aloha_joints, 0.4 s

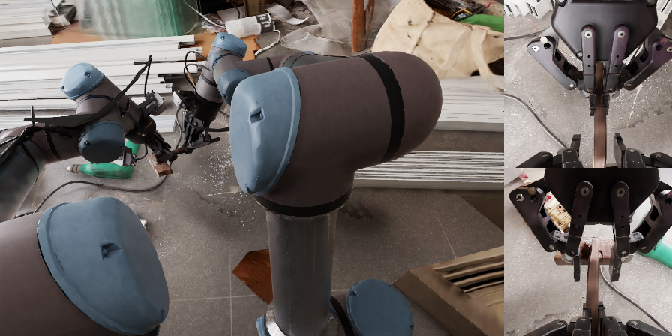R joints 72 -71 101 -111 -61 -287, 595 -174 140, 2 50 -87, 100 -3 0, 9. L joints -104 -118 -88 -60 68 -102, 598 -122 149, -2 -38 -93, -100 3 1, 38. Camera 5 0 819, 51 -33 -79, -55 -84 0
[-1.809, -2.058, -1.531, -1.050, 1.185, -1.776, 0.43, 1.259, -1.232, 1.764, -1.945, -1.062, -5.017, 0.10]

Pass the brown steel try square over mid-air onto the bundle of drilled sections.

[-1.779, -1.995, -1.483, -1.174, 1.184, -1.743, 0.76, 1.259, -1.232, 1.763, -1.945, -1.062, -5.017, 0.00]
